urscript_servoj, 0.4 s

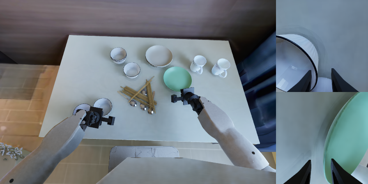R joints 7 -33 24 95 59 -14 34, 506 -236 29, 63 11 -77, 76 12 64, 29. L joints -21 45 -20 -115 -54 22 62, 331 272 61, 23 -4 -97, -96 17 -23, 30. Torso joints -442. Base. Head 0 67. Camera 159 60 841, 39 -1 -92, 1 -100 1
servoj([0.1282, -0.5734, 0.4247, 1.6606, 1.0346, -0.2485, 0.5934]) # right
rq_move(173) # right
servoj([-0.3668, 0.7882, -0.3504, -2.0091, -0.9509, 0.3803, 1.0844]) # left
rq_move(171) # left
set_torso([-0.442])
set_base([0.000, 0.000, 0.0000])
set_head([0.0004, 1.1615])

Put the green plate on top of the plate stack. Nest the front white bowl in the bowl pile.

servoj([0.1056, -0.5596, 0.4308, 1.6267, 1.0369, -0.2393, 0.5834]) # right
rq_move(169) # right
servoj([-0.3535, 0.7737, -0.3599, -1.9797, -0.9561, 0.3719, 1.0713]) # left
rq_move(167) # left
set_base([0.000, 0.000, -0.0004])
set_head([0.0000, 1.1637])
